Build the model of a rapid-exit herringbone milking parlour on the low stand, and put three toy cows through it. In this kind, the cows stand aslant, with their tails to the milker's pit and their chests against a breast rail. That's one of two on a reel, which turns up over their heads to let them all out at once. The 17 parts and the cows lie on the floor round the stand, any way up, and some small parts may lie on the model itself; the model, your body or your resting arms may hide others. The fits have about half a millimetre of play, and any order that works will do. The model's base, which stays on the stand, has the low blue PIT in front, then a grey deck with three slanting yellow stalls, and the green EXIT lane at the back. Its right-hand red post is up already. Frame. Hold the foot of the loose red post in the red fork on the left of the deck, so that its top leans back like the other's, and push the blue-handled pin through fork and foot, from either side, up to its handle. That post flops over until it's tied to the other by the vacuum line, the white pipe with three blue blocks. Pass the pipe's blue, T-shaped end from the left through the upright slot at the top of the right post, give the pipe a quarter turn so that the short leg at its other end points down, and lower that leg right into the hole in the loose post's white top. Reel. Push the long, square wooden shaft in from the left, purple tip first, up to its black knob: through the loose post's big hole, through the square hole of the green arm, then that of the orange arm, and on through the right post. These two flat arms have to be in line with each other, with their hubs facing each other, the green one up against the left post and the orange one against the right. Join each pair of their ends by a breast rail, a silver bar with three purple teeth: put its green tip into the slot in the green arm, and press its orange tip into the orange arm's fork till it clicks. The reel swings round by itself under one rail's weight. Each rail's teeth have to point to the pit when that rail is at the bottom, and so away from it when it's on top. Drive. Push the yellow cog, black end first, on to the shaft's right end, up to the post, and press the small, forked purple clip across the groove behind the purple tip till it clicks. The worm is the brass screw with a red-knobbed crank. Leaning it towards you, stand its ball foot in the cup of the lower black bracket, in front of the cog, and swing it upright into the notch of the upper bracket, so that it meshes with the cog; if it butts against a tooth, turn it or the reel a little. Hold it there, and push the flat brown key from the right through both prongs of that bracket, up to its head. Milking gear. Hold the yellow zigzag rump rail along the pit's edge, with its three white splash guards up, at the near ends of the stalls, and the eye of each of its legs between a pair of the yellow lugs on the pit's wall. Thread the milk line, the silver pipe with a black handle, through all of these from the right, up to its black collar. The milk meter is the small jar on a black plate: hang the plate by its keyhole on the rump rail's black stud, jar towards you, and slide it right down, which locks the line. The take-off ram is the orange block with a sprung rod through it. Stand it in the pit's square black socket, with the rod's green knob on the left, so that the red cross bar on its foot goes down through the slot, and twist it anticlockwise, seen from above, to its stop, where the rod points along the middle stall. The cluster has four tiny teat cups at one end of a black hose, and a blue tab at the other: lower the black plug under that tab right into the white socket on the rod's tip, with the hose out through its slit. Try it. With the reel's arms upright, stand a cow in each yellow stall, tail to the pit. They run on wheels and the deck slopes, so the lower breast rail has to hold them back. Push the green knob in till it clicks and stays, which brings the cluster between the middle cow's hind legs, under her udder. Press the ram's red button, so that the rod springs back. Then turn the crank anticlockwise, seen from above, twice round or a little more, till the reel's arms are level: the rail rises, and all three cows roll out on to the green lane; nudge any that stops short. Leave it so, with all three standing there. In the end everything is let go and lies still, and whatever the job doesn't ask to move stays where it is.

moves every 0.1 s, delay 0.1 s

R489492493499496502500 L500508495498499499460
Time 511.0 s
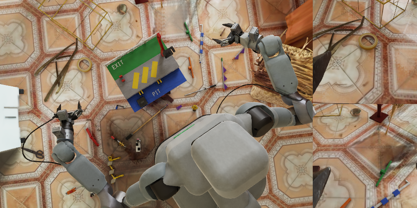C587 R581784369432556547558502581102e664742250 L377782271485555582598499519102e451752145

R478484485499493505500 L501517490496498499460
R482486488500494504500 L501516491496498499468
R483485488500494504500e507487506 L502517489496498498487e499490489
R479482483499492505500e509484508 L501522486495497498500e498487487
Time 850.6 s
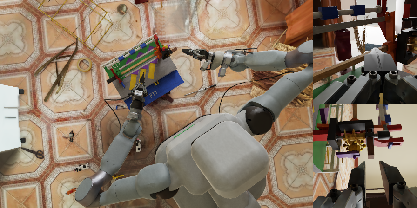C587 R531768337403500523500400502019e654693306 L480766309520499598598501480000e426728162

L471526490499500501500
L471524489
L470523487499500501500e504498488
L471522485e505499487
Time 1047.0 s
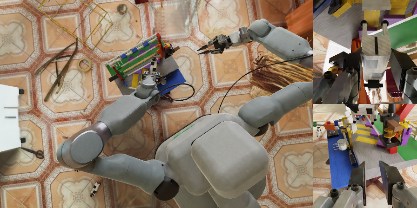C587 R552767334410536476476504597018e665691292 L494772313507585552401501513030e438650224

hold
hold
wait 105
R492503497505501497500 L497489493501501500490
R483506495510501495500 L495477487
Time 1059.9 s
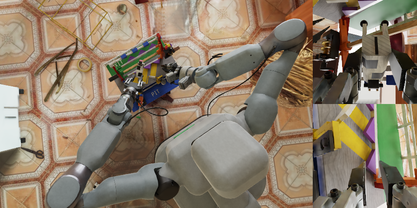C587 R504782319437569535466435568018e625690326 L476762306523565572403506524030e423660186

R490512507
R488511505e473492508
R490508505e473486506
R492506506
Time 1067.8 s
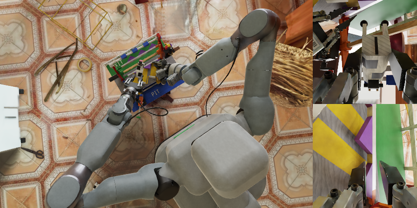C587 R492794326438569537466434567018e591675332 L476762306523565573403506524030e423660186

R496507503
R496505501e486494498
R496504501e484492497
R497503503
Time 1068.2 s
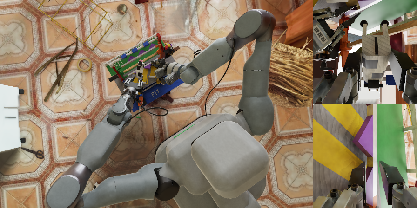C587 R490796327438569537466434567018e587675332 L476762306523565573403506524030e423660186

R498505503
R497505502
R498504501
R499502500e495497499
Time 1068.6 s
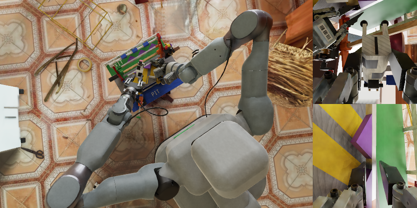C587 R489797329438569537466433566018e584675331 L476762306523565573403506524030e423660186

Re496496499
hold
hold
hold
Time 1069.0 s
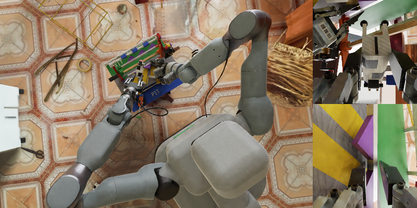C587 R489798329438569537466434567018e583674331 L476762306523565573403506524030e423660186

hold
hold
hold
hold
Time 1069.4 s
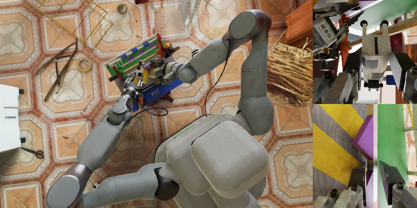C587 R489798329438569537466434567018e583674331 L476762306523565573403506524030e423660186

hold
hold
hold
hold
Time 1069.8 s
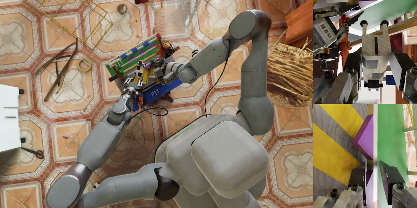C587 R489798329438569537466434566018e583674331 L476762306523565573403506524030e423660186

hold
hold
hold
hold
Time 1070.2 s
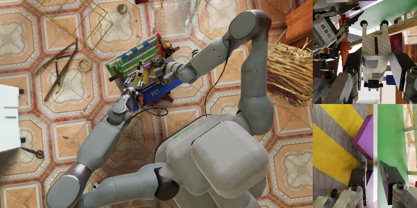C587 R489798329438569537466434566018e583674331 L476762306523565573403506524030e423660186

hold
hold
hold
hold
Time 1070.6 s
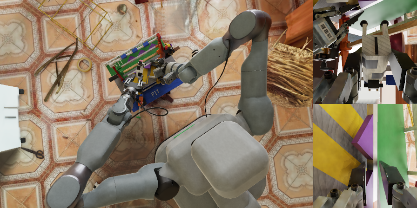C587 R489798329438569537466434566018e583674331 L476762306523565573403506524030e423660186

hold
hold
hold
hold
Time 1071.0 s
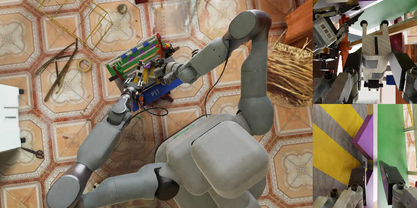C587 R489798329438569537466434567018e583674331 L476762306523565573403506524030e423660186

hold
hold
hold
hold
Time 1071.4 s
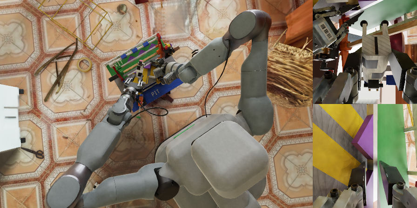C587 R489798329438569537466434567018e583674331 L476762306523565573403506524030e423660186

hold
hold
hold
hold
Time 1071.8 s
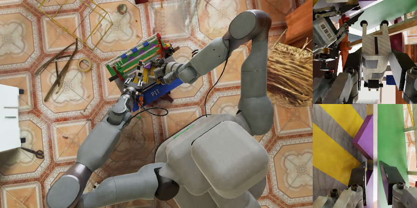C587 R489798329438569537466434567018e583674331 L476762306523565573403506524030e423660186

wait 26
R500500500500500500495
R500500500500500500495
R500500500500500500492
R500500500500500500493
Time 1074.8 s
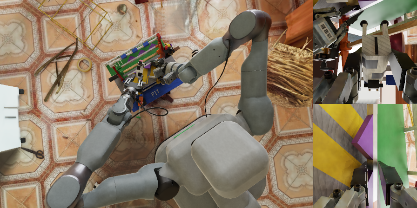C587 R489798329438569537466434567014e583674331 L476762306523565573403506524030e423660186

R500500500500500500494
R500500500500500500495
R500500500500500500495
R500500500500500500505
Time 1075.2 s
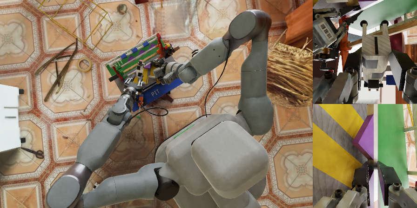C587 R489798329438569537466434567012e583674331 L476762306523565573403506524030e423660186

hold
hold
hold
hold
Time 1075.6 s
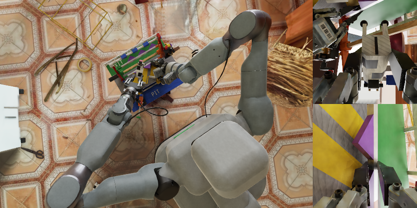C587 R489798329438569537466434567012e583674331 L476762306523565573403506524030e423660186

hold
hold
hold
hold
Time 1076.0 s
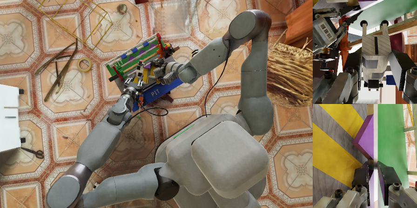C587 R489798329438569537466434567012e583674331 L476762306523565573403506524030e423660186

hold
hold
hold
hold
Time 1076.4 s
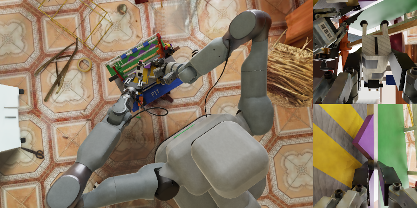C587 R489798329438569537466434567012e583674331 L476762306523565573403506524030e423660186

hold
hold
hold
hold
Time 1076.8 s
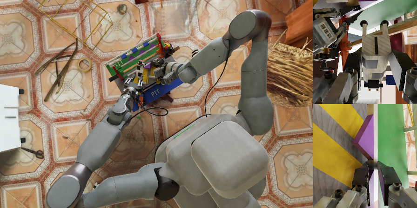C587 R489798329438569537466434567012e583674331 L476762306523565573403506524030e423660186

hold
hold
hold
hold
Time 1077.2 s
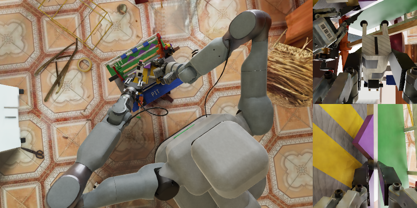C587 R489798329438569537466434567012e583674331 L476762306523565573403506524030e423660186

hold
hold
hold
hold
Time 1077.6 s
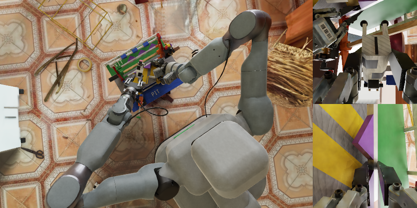C587 R489798329438569537466434567012e583674331 L476762306523565573403506524030e423660186

hold
hold
hold
hold
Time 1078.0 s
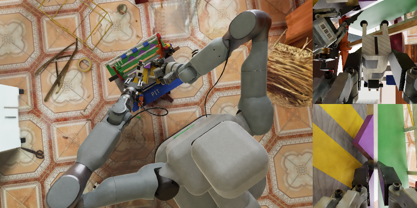C587 R489798329438569537466434567012e583674331 L476762306523565573403506524030e423660186

hold
hold
hold
hold
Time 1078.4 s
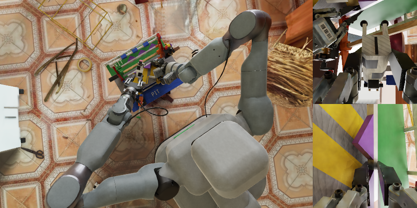C587 R489798329438569537466434567012e583674331 L476762306523565573403506524030e423660186

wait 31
R501497499499501497500
R502495498498502495500
R500494496499501497500
R500496495499501498500
R501497495498501498500e488486494
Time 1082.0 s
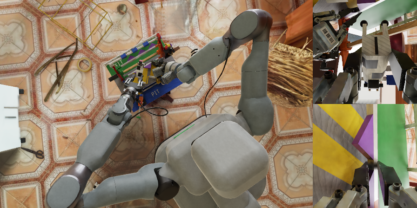C587 R490797328443573537464437569012e582671330 L476762306523565573403506524030e423660186

R500496495499501498500e485484493
R500497498
hold
hold
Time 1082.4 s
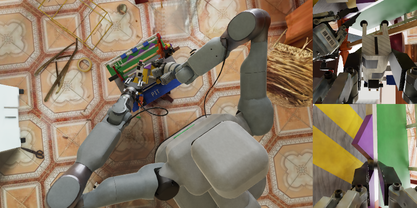C587 R490796327445575537464438570012e579668329 L476762306523565573403506524030e423660186

hold
hold
hold
hold
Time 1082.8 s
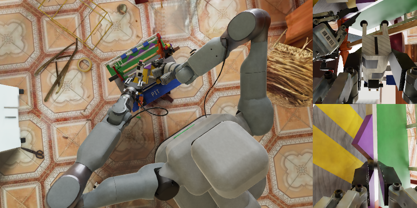C587 R490796327445575537464438570012e578668329 L476762306523565573403506524030e423660186

hold
hold
hold
hold
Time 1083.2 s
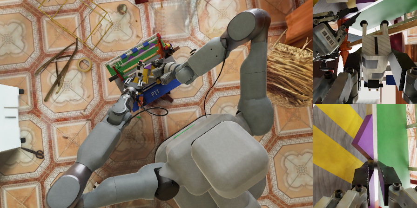C587 R490796327445575537464438570012e578667329 L476762306523565573403506524030e423660186

hold
hold
hold
hold
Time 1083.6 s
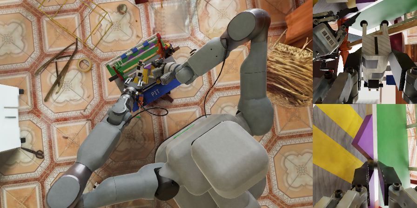C587 R490796327445575537464438570012e578667329 L476762306523565573403506524030e423660186

hold
hold
hold
hold
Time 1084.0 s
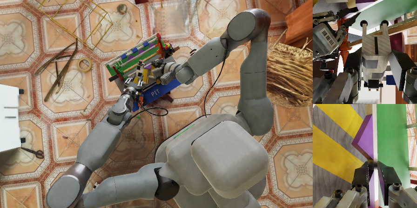C587 R490796327445575537464438570012e578667329 L476762306523565573403506524030e423660186

hold
hold
hold
hold
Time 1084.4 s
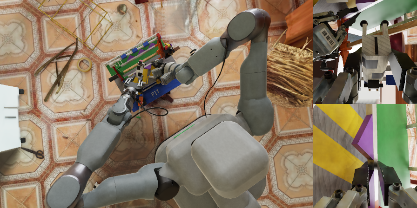C587 R490796327445575537464438570012e578667329 L476762306523565573403506524030e423660186

hold
hold
hold
hold
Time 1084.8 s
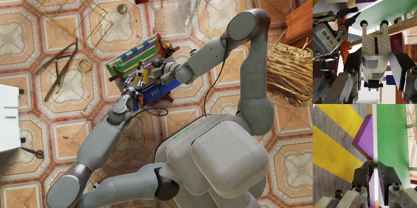C587 R490796327445575537464438570012e578667329 L476762306523565573403506524030e423660186

hold
hold
hold
hold
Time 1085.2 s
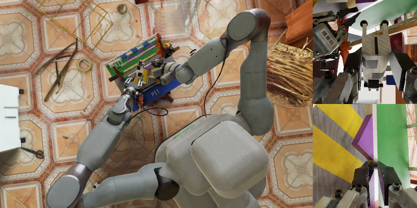C587 R490796327445575537464438570012e578667329 L476762306523565573403506524030e423660186

hold
hold
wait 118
R500500500500502500490
R500500500500504500490
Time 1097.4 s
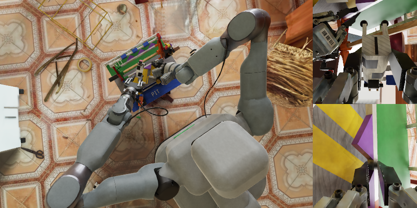C587 R490796327445575538464438570012e578668329 L476762306523565573403506524030e423660186

hold
Re495496498
Re495496498
hold
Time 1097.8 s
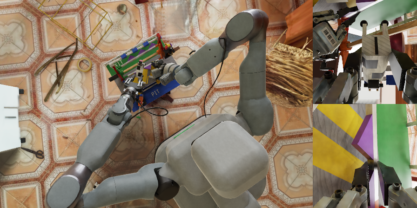C587 R490796327446575539466439571012e577668329 L476762306523565573403506524030e423660186

hold
hold
hold
hold
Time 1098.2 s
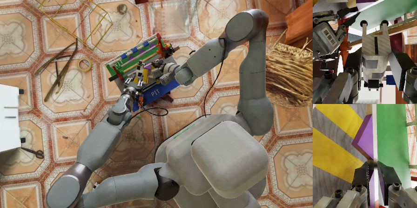C587 R490796327446575539466438571012e577668328 L476762306523565573403506524030e423660186

hold
hold
hold
hold
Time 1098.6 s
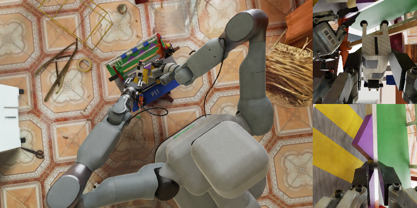C587 R490796327446575539466438571012e577667328 L476762306523565573403506524030e423660186

hold
hold
hold
hold
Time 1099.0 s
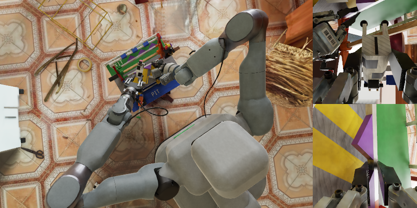C587 R490796327446575539466438571012e577667328 L476762306523565573403506524030e423660186

hold
hold
hold
hold
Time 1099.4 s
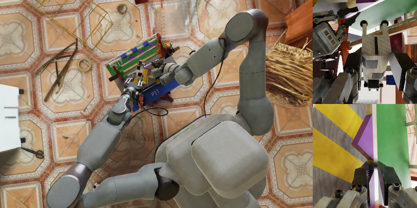C587 R490796327446575539466438571012e577667328 L476762306523565573403506524030e423660186

hold
hold
hold
hold
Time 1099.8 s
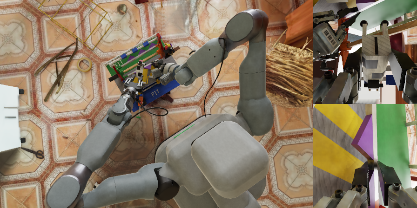C587 R490796327446575539466438571012e577667328 L476762306523565573403506524030e423660186

hold
hold
hold
hold
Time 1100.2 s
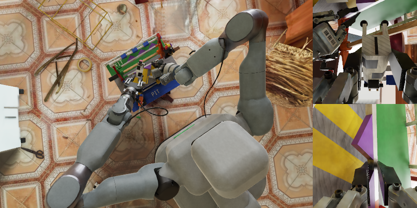C587 R490796327446575539466438571012e577667328 L476762306523565573403506524030e423660186

hold
hold
hold
hold
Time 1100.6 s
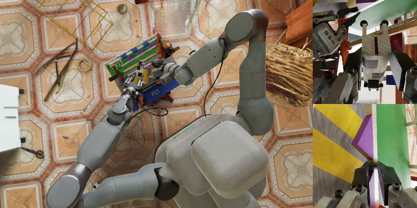C587 R490796327446575539466438571012e577667328 L476762306523565573403506524030e423660186

hold
hold
hold
hold
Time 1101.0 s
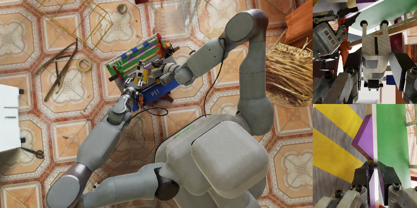C587 R490796327446575539466438571012e577667328 L476762306523565573403506524030e423660186

hold
hold
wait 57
R500500500500502500490
hold
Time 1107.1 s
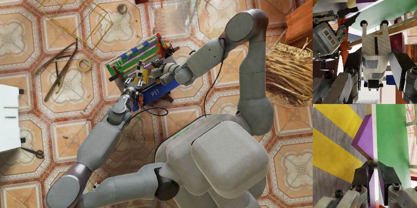C587 R490796327447575540467438571012e576667328 L476762306523565573403506524030e423660186

Re495496498
Re496496498
hold
hold
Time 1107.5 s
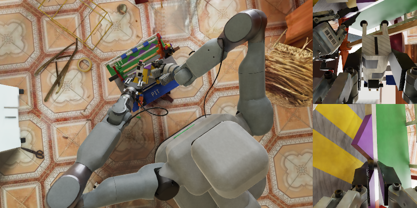C587 R490796327447575540467438572012e575667328 L476762306523565573403506524030e423660186

hold
hold
hold
hold
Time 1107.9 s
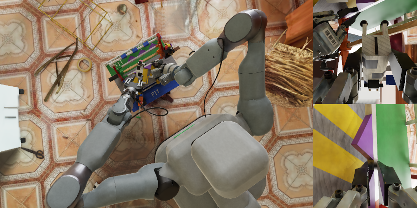C587 R490796327447575540468438572012e575667328 L476762306523565573403506524030e423660186

hold
hold
hold
hold
